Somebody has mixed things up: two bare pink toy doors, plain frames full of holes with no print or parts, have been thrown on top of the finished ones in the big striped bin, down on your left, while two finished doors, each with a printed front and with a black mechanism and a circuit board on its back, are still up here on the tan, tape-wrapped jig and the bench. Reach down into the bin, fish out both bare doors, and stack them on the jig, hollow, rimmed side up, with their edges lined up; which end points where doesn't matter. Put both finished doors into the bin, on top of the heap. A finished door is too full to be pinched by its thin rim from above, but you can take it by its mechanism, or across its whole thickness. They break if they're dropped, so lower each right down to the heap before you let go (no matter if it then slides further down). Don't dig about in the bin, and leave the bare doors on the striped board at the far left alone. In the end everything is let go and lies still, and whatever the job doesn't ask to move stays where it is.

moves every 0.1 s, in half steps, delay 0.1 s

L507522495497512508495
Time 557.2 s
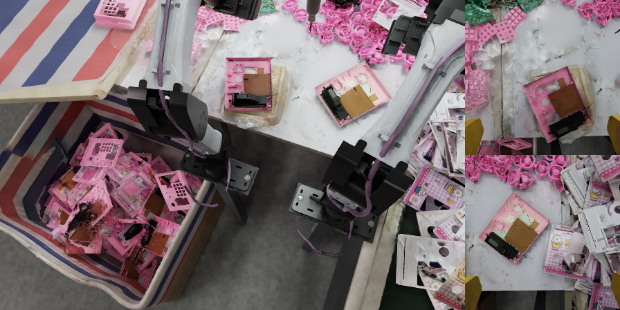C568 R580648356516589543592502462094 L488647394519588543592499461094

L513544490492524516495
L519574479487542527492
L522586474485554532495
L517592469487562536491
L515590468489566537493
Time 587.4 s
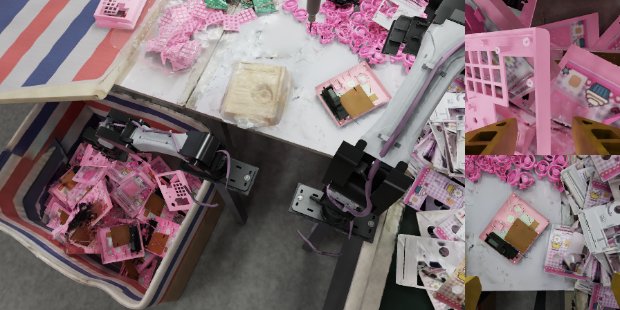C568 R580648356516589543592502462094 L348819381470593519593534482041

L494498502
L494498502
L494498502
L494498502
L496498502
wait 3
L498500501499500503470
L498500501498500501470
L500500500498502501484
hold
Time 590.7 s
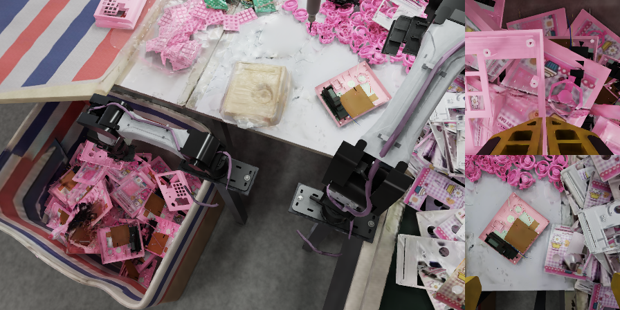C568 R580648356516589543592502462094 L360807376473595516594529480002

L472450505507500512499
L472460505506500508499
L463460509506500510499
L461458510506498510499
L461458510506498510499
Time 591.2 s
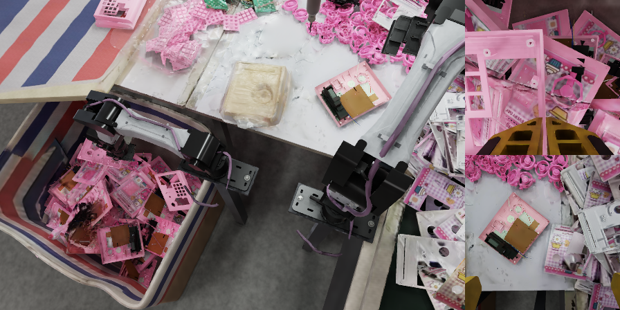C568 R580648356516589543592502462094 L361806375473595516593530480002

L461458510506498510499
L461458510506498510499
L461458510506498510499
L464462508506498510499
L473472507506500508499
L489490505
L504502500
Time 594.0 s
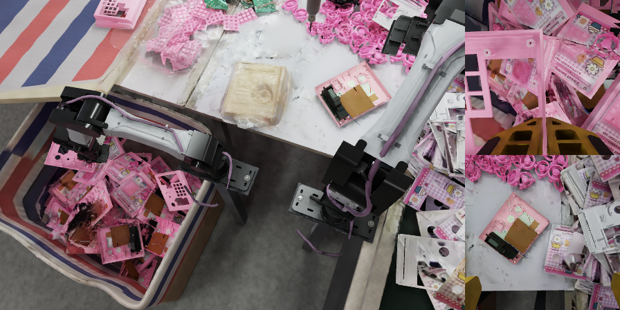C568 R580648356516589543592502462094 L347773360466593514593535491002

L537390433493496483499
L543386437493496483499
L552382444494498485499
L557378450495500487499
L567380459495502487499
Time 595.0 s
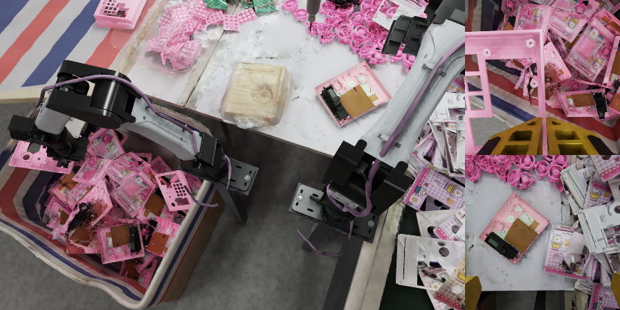C568 R580648356516589543592502462094 L364722343471595509595530490002

L618412533496524484499
L621420547494528485499
L627430560494534485499
L629438561495536487499
L630448563495538487499
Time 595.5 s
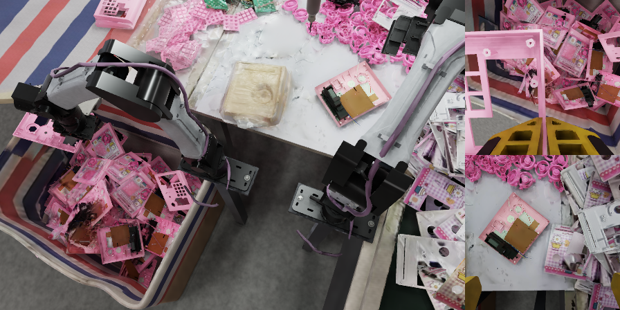C568 R580648356516589543592502462094 L383702353472595513591530472002

L631454565495540487499
L630462567495542487499
L632468567495544487499
L636474563495548487499
L637478558493548488499
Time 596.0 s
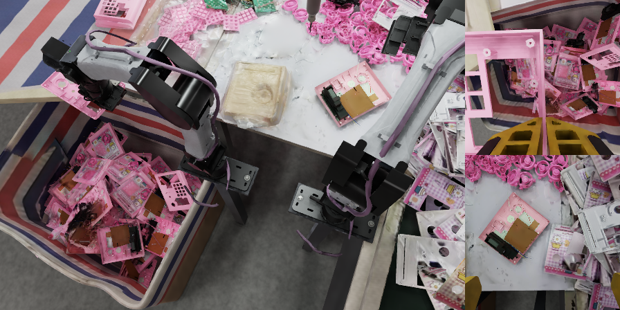C568 R580648356516589543592502462094 L406690369477595521578530446002

L641484552492550486499
L641488548492552486499
L645494537490552487499
L647496530490552487499
L650502516489552485499
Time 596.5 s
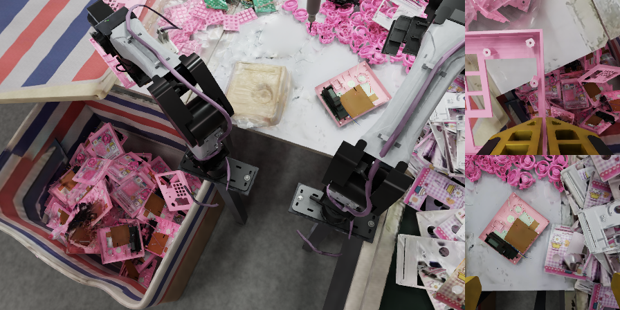C568 R580648356516589543592502462094 L433685382489596527552529419002

L648504508488552486499
L650512490485550485499
L648514482482550484499
L644520462478548483499
L639524449476548484499
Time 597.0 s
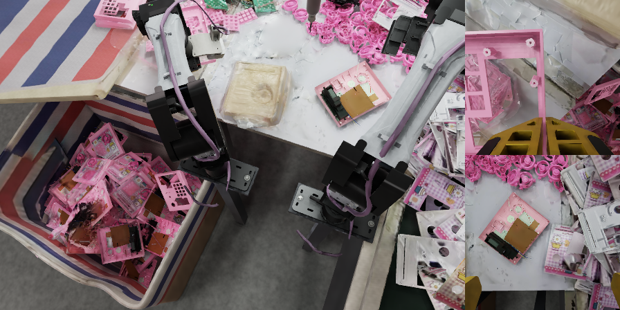C568 R580648356516589543592502462094 L463685385506597524516523404002

L631532429470546486499
L620536413467544488499
L596548408466536490499
L575558410466530492499
L549568425471518497499
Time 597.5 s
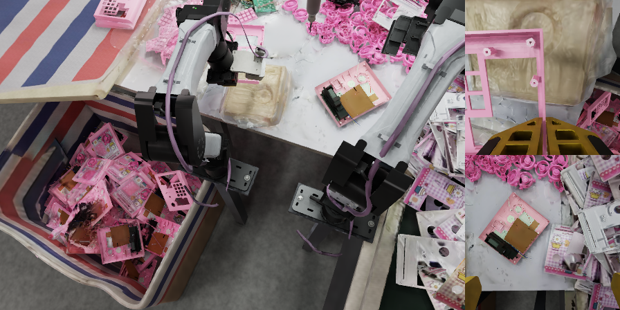C568 R580648356516589543592502462094 L487693372518598506482509402002

L535570442478512498499
L520566466487504499499
L512560482493500499499
L507546495
L506536500
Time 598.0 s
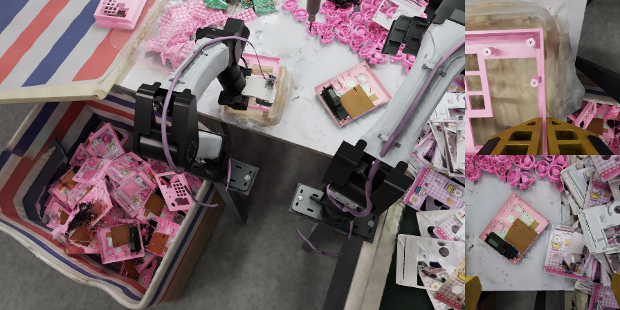C568 R580648356516589543592502462094 L491706365518598497476501403002

L506522500
L505514496493498499499
L503508492491498499499
L504508488489498500499
L503508486490500502499
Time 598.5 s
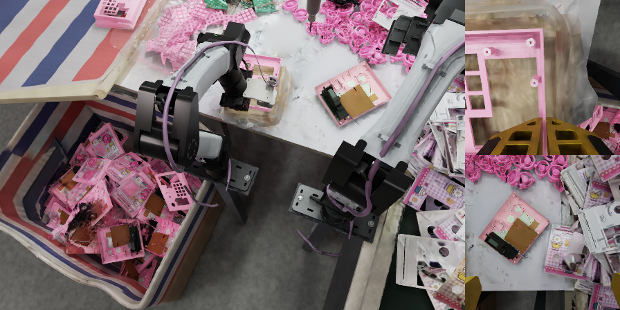C568 R580648356516589543592502462094 L491708366519598499476504403002

L500506485490498502499
L500506485490498502499
L500506485490498502499
L500506485490498502499
L500506485490498502499
L500506485490498502499
L498506486490498502499
L499504487492500501499
L498502490494500500499
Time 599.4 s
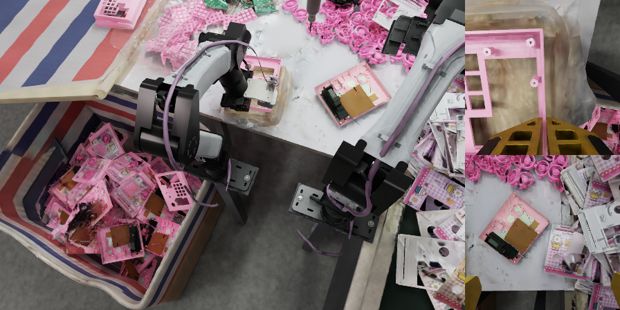C568 R580648356516589543592502462094 L492709366519598497477502403002

L498502490
L498502490
L498502490
L498502490
L498502490
L499502492
L497502493
L497502493
L497502493
L498500494
L498500494
L498500494
L498506494
L498512496
L498516496
L500516500
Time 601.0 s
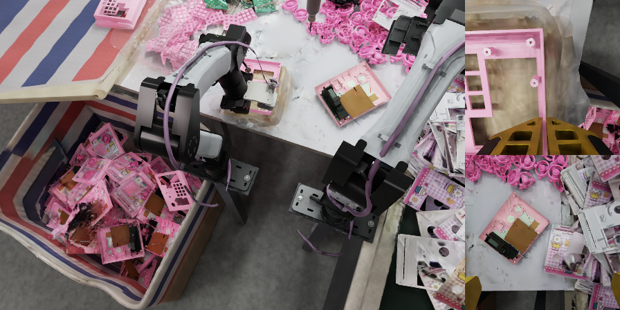C568 R580648356516589543592502462094 L491710364518598494477499403002

L502516504
L503516507
L503516507
L500520504
L496520502
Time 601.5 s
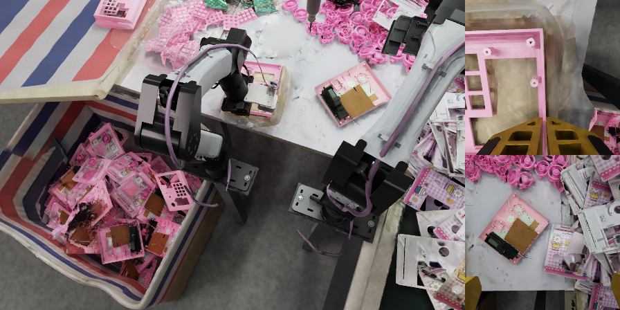C568 R580648356516589543592502462094 L492712364520598495477500403002

L500500500500500500499
L500500500
L498498501
L499496503
L499496503
L497494503
L497494503
L499494503502500499523
L499494503502500499523
L499494503502502499516
L498494501
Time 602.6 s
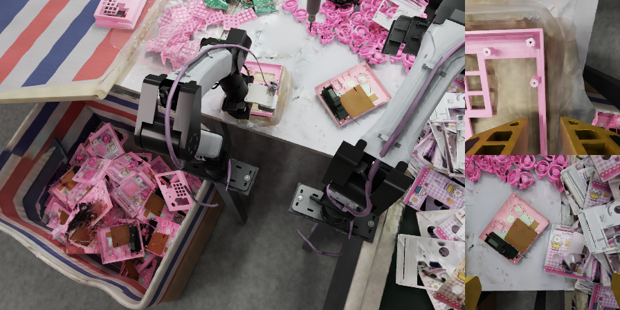C568 R580648356516589543592502462094 L492712364520598495477500403024

L499494503
L498494501
L501464502
L501434502
L527402497505518502506
L549388488510532502506
L578402470508548508513
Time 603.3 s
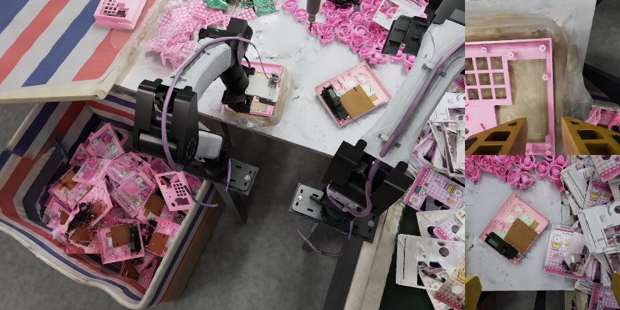C568 R580648356516589543592502462094 L497700366522598498469505405029

L588422461507550512510
L599446472508548518513
L605464493508544520508
L608484520512540519511
L609496537518538516507
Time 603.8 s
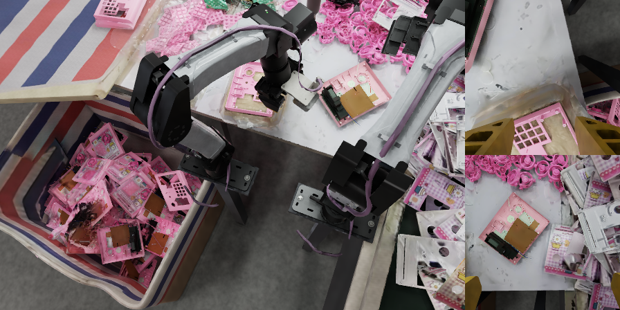C568 R580648356516589543592502462094 L522690359514599493434504425049

L600510547519538514506
L596516553520538511500
L584520556520536507500
L574522554519534505500
L559520547517530504505
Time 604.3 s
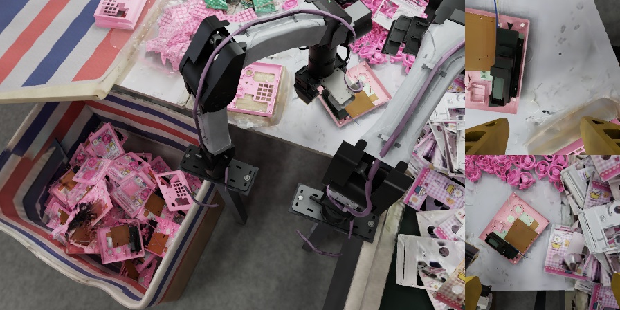C568 R580648356516589543592502462094 L540695366505600496419502441054

L548518543514526503505
L539514538514524503500
L533512534512520502500
L524506527512516502500
L516500522511510500500
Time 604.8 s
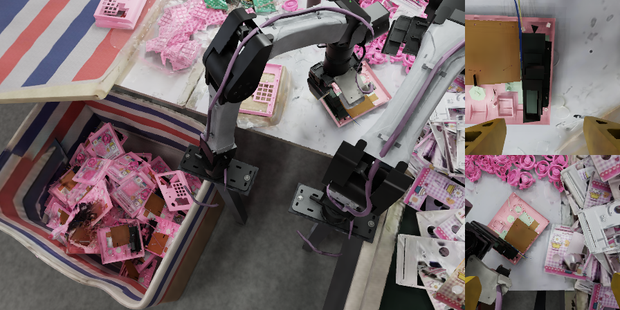C568 R580648356516589543592502462094 L547699370503600499413502450058

L508496518509508501500
L507496517509506501500
L507496517509506501500
L506496515509504501500
L506496515509504501500
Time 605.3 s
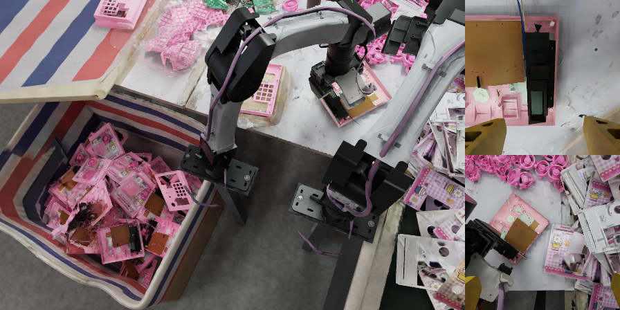C568 R580648356516589543592502462094 L548699370504600499412503452058

L506496515507504501500
L506496515507504501500
L504496516507504501500
L504496516507504501500
L504496516507504501500
L504496516507504501500
L504496516507504501500
L504496514507504501500
L501500508
L500500504
hold
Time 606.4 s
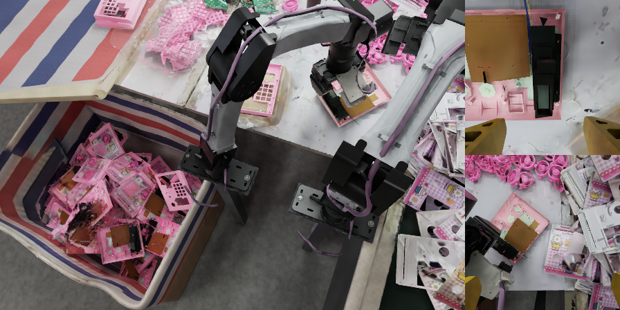C568 R580648356516589543592502462094 L548698372503600502412504454058

hold
hold
L503520497
L506538493499502498500
L505556491
L501568491498504501500
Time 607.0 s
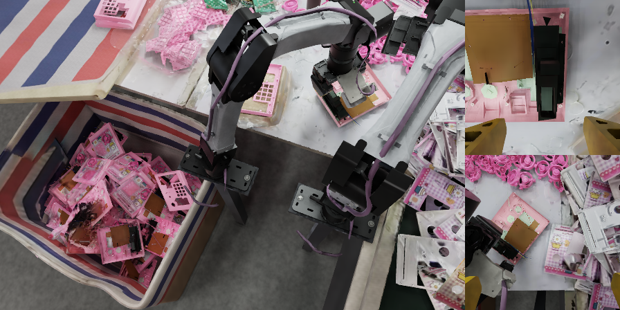C568 R580648356516589543592502462094 L549702372504600503411505454058

L504562494
L506552498
L506540498
L503534497
L500526496
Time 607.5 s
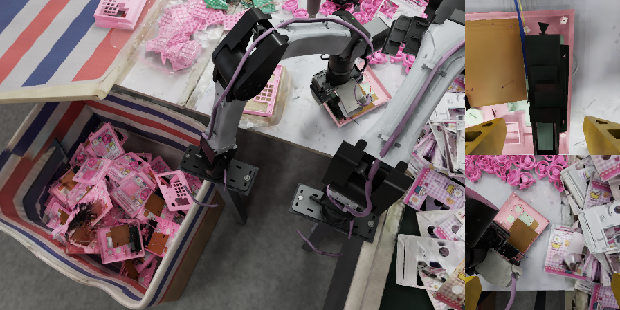C568 R580648356516589543592502462094 L550710372504600503411505455058

L498518494
L495514493
L492512492
L492512490
L492512490
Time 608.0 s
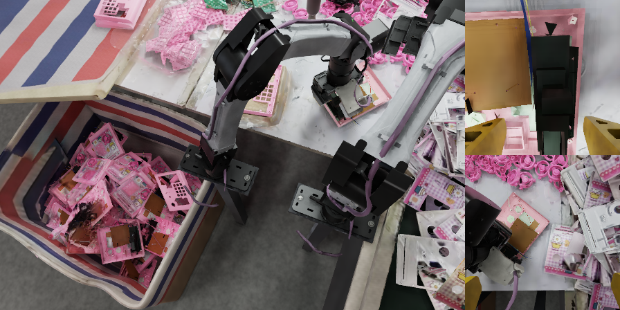C568 R580648356516589543592502462094 L551711372505600504411506456058

L490512491
L490512491
L490512491
L490512491
L490512491
L492508492
L498504496
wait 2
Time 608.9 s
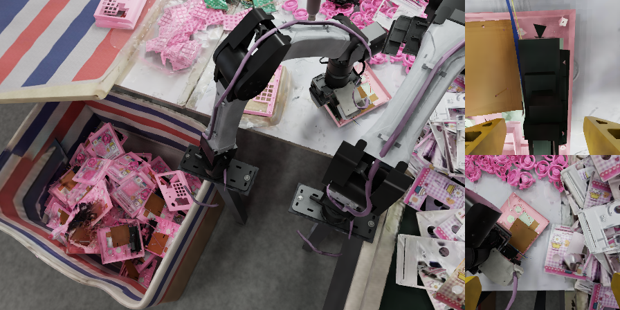C568 R580648356516589543592502462094 L549712371503600503410504456058

L501500497500500500460
L501500497500500500460
L501500497500500500460
L499500498500498500476
L499500498500498500476
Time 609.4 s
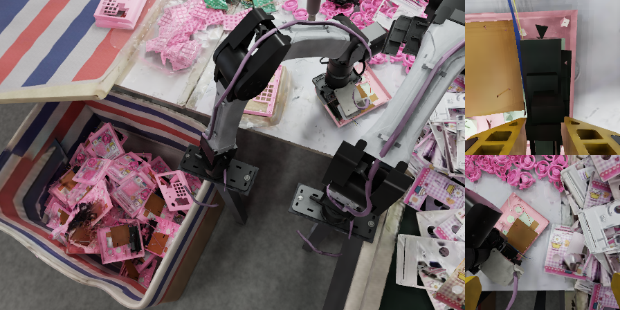C568 R580648356516589543592502462094 L549712371504600503410505456025

L499500498500500500476
L487472495
L475444491
L463420489
L458400487
L466404492
L477416497502498495490
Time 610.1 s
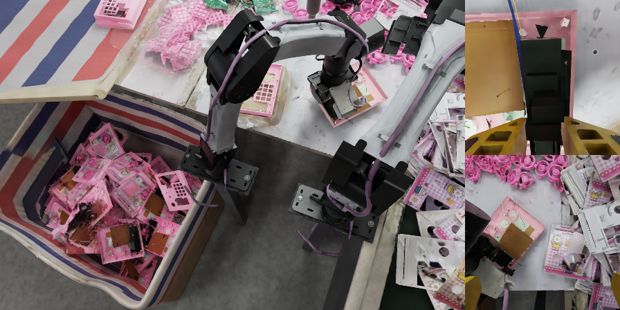C568 R580648356516589543592502462094 L544704368501600502410502457025

L488440503502498495490
L496456506502498495490
L499462509503498492490
L502464510505498491490
L505464511504498490490
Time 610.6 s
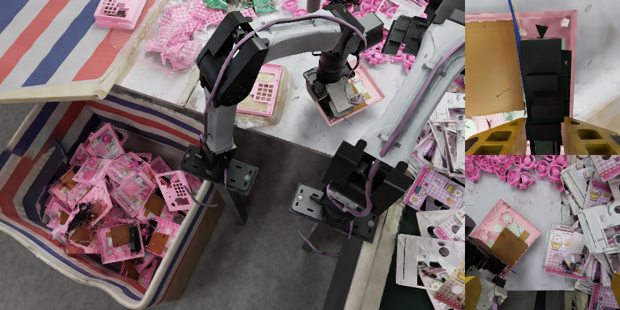C568 R580648356516589543592502462094 L542701367499600501410500457025

L506464510504498490490
L506464510504498490490
L506464510504498490490
L506464510504498490490
L506464510504498490490
L506466510504498490490
L507476506503498492490
L503490501
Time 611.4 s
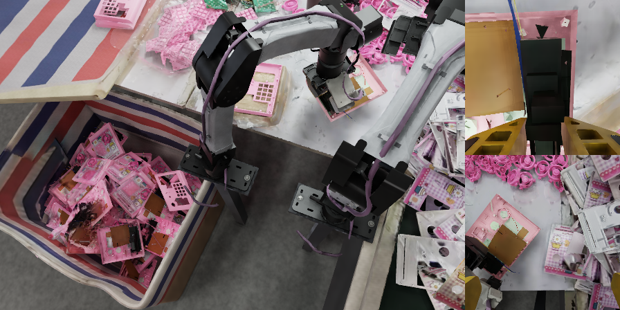C568 R580648356516589543592502462094 L542697369504600503410505456025

hold
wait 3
L480484484497500497490
L460468471495502493490
L421450457494500492490
L393446447492500492490
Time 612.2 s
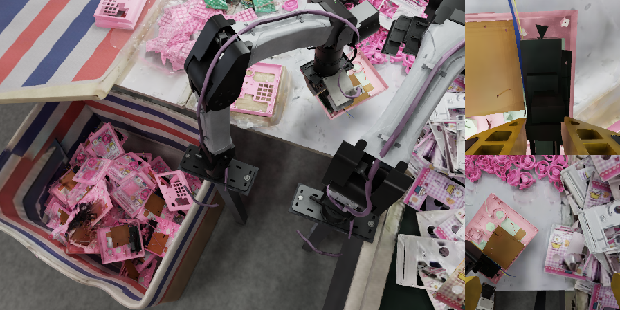C568 R580648356516589543592502462094 L538691366509600503411509456025

L373456449491494493490
L366468454491488495490
L362486464492480497490
L362496471495474498490
L363508477496464500490
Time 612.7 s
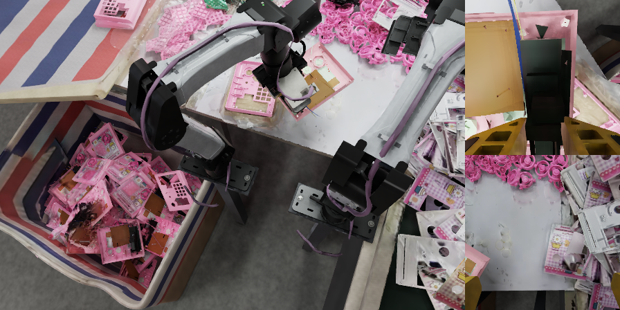C568 R580648356516589543592502462094 L510680360517598506419517444025

L364514481498456501490
L370520485500446504490
L375522487501442508490
L385524489498438512490
L389524494497436514490
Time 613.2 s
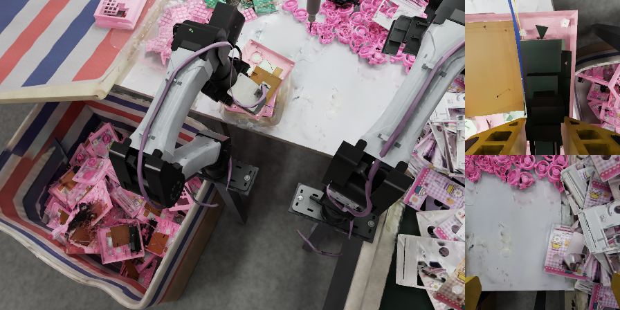C568 R580648356516589543592502462094 L483680358513597518450523416025

L392520495496438517490
L393520497495438519490
L394516494493438520490
L393514492491438521490
L386512491489436520490
